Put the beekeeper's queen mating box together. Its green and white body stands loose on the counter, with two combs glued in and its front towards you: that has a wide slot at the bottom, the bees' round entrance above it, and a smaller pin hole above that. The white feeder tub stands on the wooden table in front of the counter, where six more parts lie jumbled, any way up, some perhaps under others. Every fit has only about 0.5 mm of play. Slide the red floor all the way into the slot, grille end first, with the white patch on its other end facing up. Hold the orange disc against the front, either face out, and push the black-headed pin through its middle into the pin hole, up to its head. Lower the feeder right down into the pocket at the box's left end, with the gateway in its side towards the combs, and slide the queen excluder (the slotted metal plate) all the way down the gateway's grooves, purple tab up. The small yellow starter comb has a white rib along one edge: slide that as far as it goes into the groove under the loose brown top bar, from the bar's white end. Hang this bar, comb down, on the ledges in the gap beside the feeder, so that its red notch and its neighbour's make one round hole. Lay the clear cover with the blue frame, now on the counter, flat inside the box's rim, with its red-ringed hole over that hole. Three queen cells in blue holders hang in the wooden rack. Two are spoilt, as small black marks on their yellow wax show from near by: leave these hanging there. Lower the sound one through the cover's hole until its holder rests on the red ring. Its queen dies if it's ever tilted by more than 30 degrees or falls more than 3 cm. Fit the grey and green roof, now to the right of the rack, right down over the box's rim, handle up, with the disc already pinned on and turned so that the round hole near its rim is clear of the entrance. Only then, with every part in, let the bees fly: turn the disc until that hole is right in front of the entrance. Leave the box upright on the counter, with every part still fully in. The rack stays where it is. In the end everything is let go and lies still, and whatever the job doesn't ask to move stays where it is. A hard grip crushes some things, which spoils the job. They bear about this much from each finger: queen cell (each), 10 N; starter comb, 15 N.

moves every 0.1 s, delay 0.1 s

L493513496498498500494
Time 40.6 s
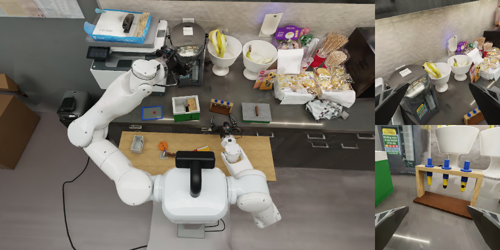C561 R549768419488519597599496513087e587754280 L498652419554533578577517439088e405676341

L486526493496497501494
L482533492495496501500
L487521495496497501500e487495481
L487521494496497501493e487493480
L482525493496496501493
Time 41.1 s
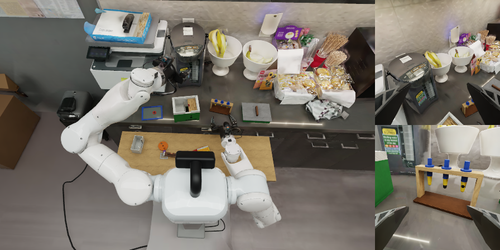C561 R549768419488519597599496513087e587754280 L492663416550539578580514442079e400677335

L480532492495495501500
L487521495497497501500
L488521494497497501493
L485528492495496501493e490501481
L482533491494496501500e489502478
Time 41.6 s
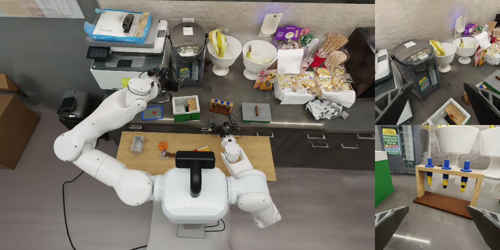C561 R549768419488519597599496513087e587754280 L486675413544544578583512446072e395679328

L487519494497497501500
L488520494497497500493
L485527492496496500493
L481534491494496501500
L487522494496497501500
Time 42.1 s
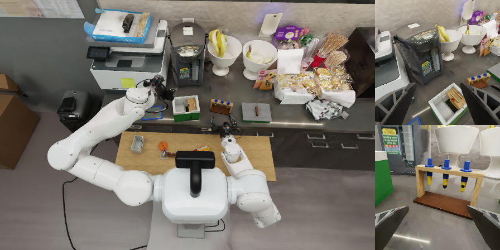C561 R549768419488519597599496513087e587754280 L478688409539550577586509450063e391681320

L488521494496497501494
L485527491495497501494
L482533490494496500500
L488522494496497500500
L488522494496497501493
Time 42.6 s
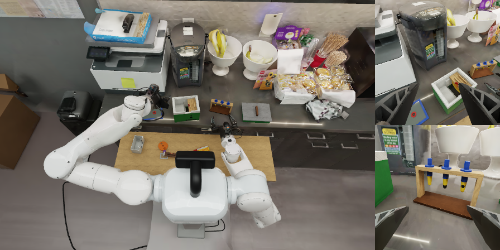C561 R549768419488519597599496513087e587754280 L471701405534557574589506455058e388684313

L485527492496496501493
L482533490495495501500
L488522493496497500500
L487522494496497500493
L484527492495497501493
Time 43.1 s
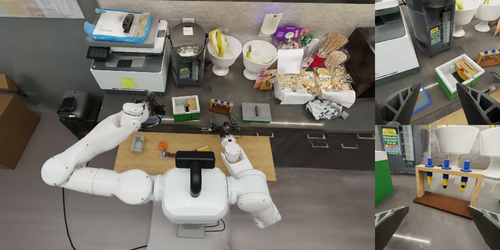C561 R549768419488519597599496513087e587754280 L465712402529562573591504459050e386686307

L483533489494496501500
L489522493496497500500
L489522493496497500493
L485527492496496501493
L482533489494496501500
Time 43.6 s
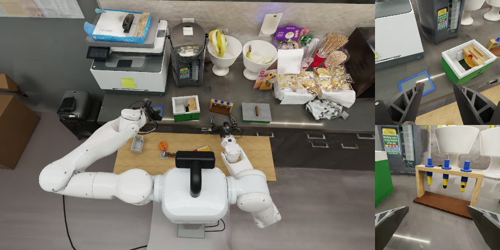C561 R549768419488519597599496513087e587754280 L457726399524568569594503465039e385688300

L489522492496498500500
L488522493496497500494
L485528491495496501494
L483533489494496501500
L489521492496498500500
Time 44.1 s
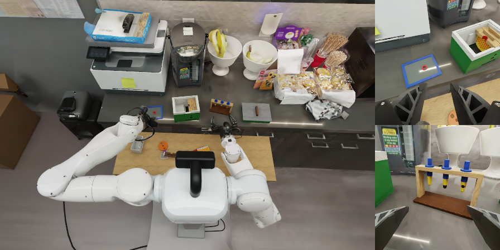C561 R549768419488519597599496513087e587754280 L450739395519574565596502470033e385689295

L488522493496497500500
L484528492495496501500
L482534489494496501500
L488521493496497500500
L488522493496497500495
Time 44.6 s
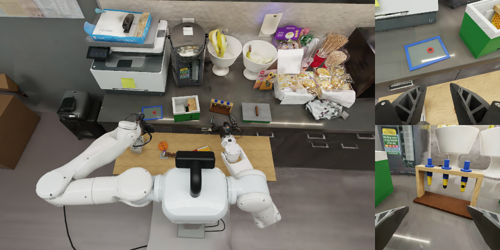C561 R549768419488519597599496513087e587754280 L444750391515578561597501475033e385689292

L485527492495496501495
L481533489494495501500
L488521493496497500500
L489521492496497500500
L487523493496497501500
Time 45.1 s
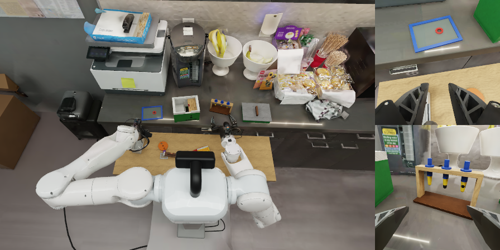C561 R549768419488519597599496513087e587754280 L437762388511582556598500480029e385689291

L487524492496497501500
L492515495498498500500
L494512496498499500500
L493512496498499500500
L494511496498498500500
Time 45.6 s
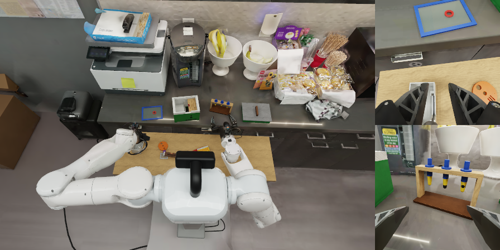C561 R549768419488519597599496513087e587754280 L432771385509585552599500484029e385689291

L495509497498498500500
L496508498
L496508498498499501500
L496508497
L496507497
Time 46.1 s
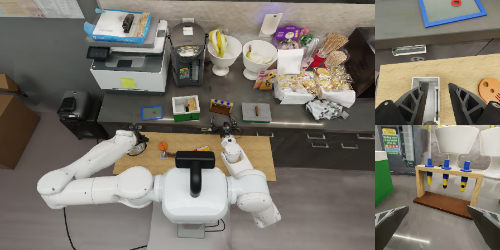C561 R549768419488519597599496513087e587754280 L430774384507586551599500486029e385689291

L497506498
L498504499
L499502499
hold
hold
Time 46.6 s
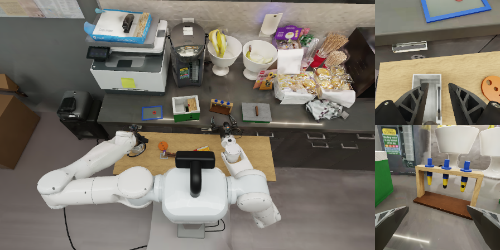C561 R549768419488519597599496513087e587754280 L429776384507586550599500486029e385689292

L500508501499499500500
L500514502
L500515501
L500512501
L501510500499501499500
L501506500
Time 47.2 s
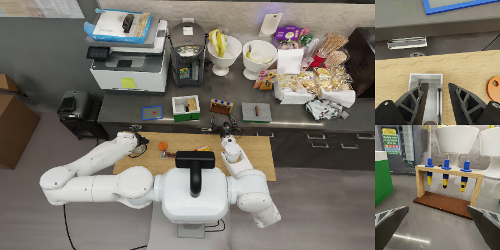C561 R549768419488519597599496513087e587754280 L430782385507587549599500487029e385690295

L499506501
L500507502
L500508501
L501507501
L500505501500500500472
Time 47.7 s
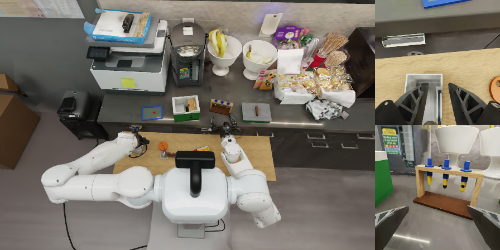C561 R549768419488519597599496513087e587754280 L429784385507587549599499487029e385691297

L500502500500500500472
L500501500500500500486
L500501500500500500492
L500501499500500500492
L500501499499500500492
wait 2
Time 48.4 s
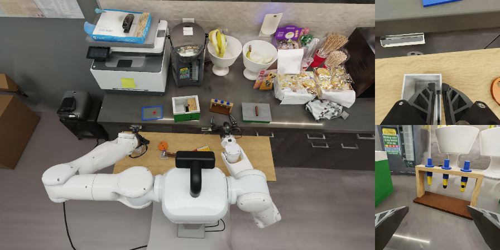C561 R549768419488519597599496513087e587754280 L429785386507587549599499487009e385691297

hold
hold
L501484500
L502467501
L510454512
L517451519
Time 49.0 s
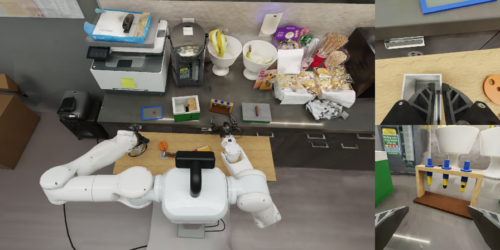C561 R549768419488519597599496513087e587754280 L430778385507588547599499487009e385690296

L526450524503500499492
L530450526503500498492
L533451528
L534452529502500500492
L535454531503499500492
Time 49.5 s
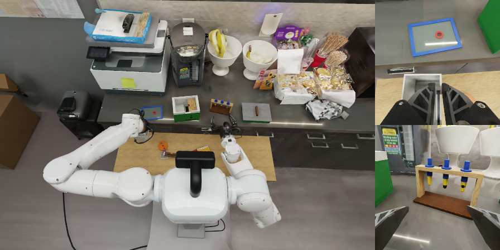C561 R549768419488519597599496513087e587754280 L443756395507588547599497489009e387690307

L537456532503499499492
L539459532502498499492
L540460533503498500492
L536469529503499500492
L531477525502498500492
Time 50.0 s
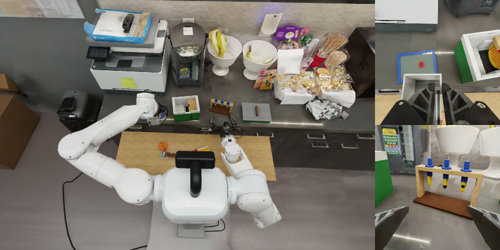C561 R549768419488519597599496513087e587754280 L463736410506587550600497495009e396685331

L528481523501497501492
L520485515
L521488516502499500492e518484518
L524489521502497500492e524480522
L528488523502497501492
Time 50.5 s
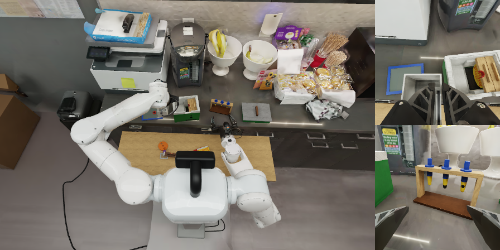C561 R549768419488519597599496513087e587754280 L474730420502586551600497500009e407680344

L520491515
L520496516501497501492
L522499520501495501492e530487519
L525500519501496501492e531485518
L520498516501497502492
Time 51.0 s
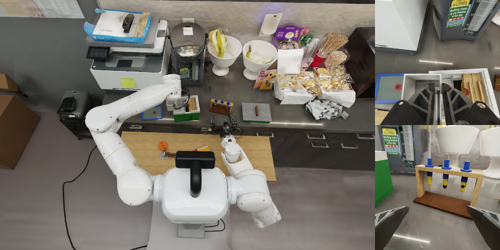C561 R549768419488519597599496513087e587754280 L485729429497585552600499507009e419675353

L512498509
L509502505
L508506505
L509507504501499500492e511494504
L508506503e510492502
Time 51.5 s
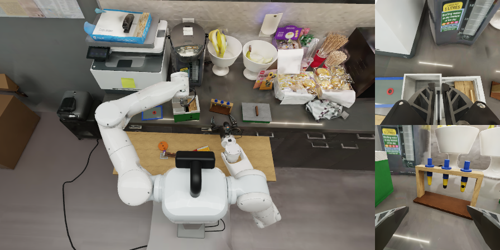C561 R549768419488519597599496513087e587754280 L490730432496585553600499509009e426673357

L506502503
L505502503
L505503503
L506504503500499501492
L505502502
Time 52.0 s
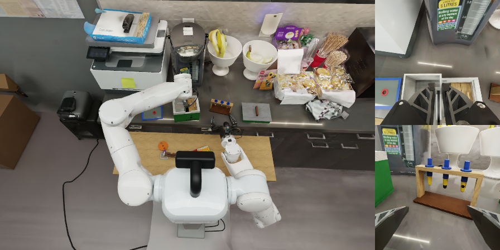C561 R549768419488519597599496513087e587754280 L492733434495585553600500510009e430672358

L503500501
hold
hold
hold
L499507498502500500492
L498516496503499500492
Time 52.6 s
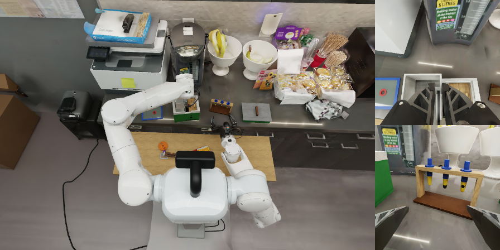C561 R549768419488519597599496513087e587754280 L493734434494584554599500510009e431672359

L498517496
L499511498
L500504499
L501501498e500494498
L501500498e500492498
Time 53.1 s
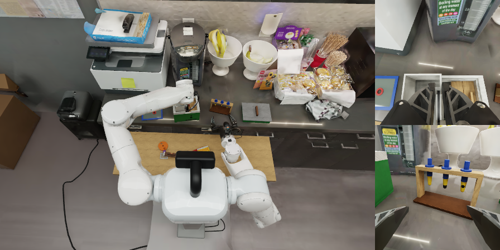C561 R549768419488519597599496513087e587754280 L493740433494583555599500512009e430674359

L500498498
L501500499499501499492
L500501500497501499492
L499502501496500499492
L500503501496500499492
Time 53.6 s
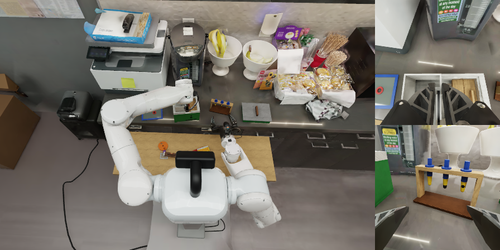C561 R549768419488519597599496513087e587754280 L492740432494585553599500511009e430673358

L500507501
L499510501499500501492
L500508501
L499507501
L499507501
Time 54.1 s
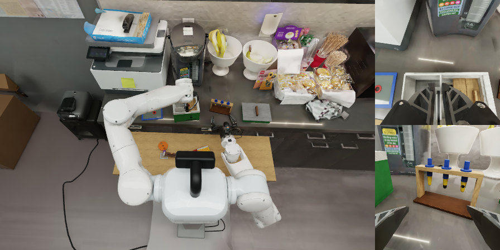C561 R549768419488519597599496513087e587754280 L492743433494586550599501511009e431674359

L499505500
L499503500
L499503500
L499504500
L499504500
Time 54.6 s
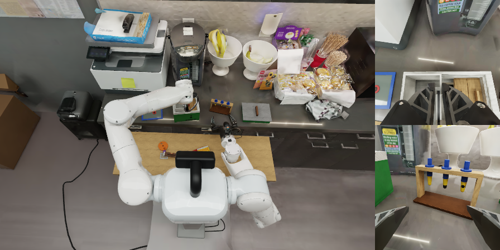C561 R549768419488519597599496513087e587754280 L492745433494586550599501511009e431675359

L499504500
L499504500
L499503500
hold
hold
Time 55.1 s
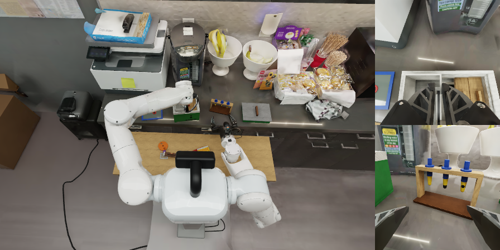C561 R549768419488519597599496513087e587754280 L492747433494586550599501511009e431676360

hold
L499504500
L500508500500500499492
L500511500
L500512500
L500508500
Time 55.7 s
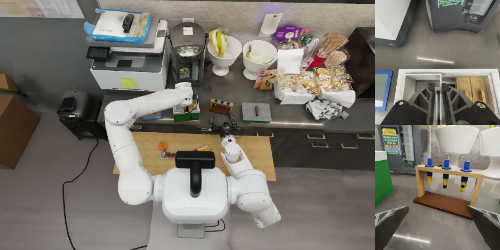C561 R549768419488519597599496513087e587754280 L492751433495586551599500511009e431677360

L500507500
L500507500
L500508500
L501507500
L501506500
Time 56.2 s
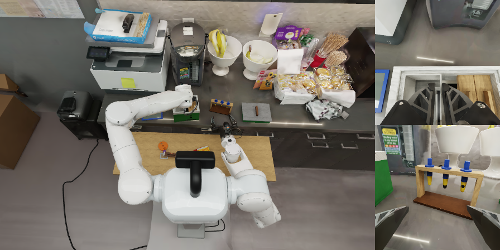C561 R549768419488519597599496513087e587754280 L492754433495586550599500511009e431679360

L501506500
L501503500
hold
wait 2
L501500500499500500514
L501500500499500500509
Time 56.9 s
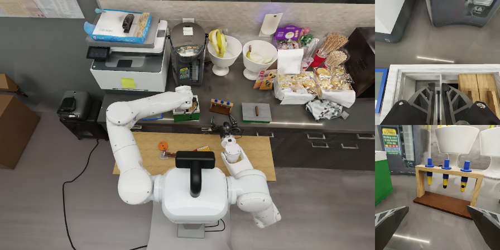C561 R549768419488519597599496513087e587754280 L492756433495586550599500511010e432680360

L501500500500500500505
hold
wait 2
L500490497
L501479494
L501472495
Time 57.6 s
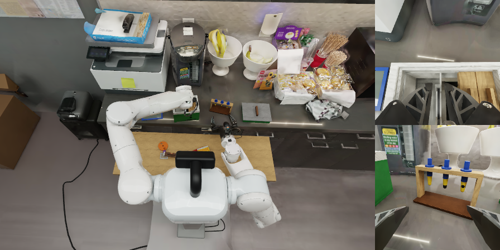C561 R549768419488519597599496513087e587754280 L492753431494587549599501511017e432679360

L501473495
L500484498
L500493500
hold
hold
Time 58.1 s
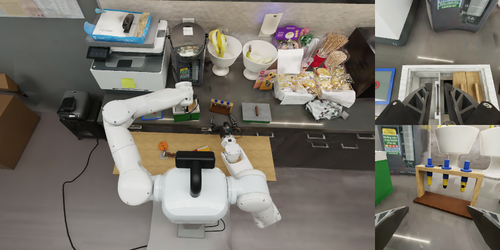C561 R549768419488519597599496513087e588753280 L492746430495586550599500511017e430675359

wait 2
R489498490496495498492
R477495480493490495492
R479493482495491496500
R478495481495490496491
R474497477492488494492
R479496482494491496500
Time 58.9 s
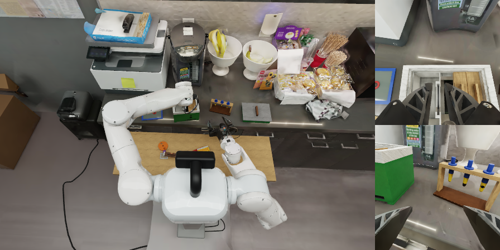C561 R538767409473534590594490532072e593750279 L492746430494586550599500511017e430675359

R478494484496490496491
R474497479494488494491
R479496484495491496500
R478497484495490496492
R474499480494487494492
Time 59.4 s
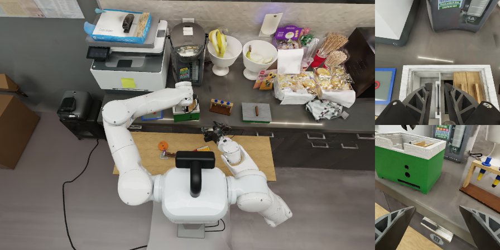C561 R528766400462546580586487549060e598748283 L492746430494586550599500511017e430675359

R479497485496490496495
R479499485496491495491
R474502479494488493492
R479499485496490496500e509494520
R480501486497490495491e508493523
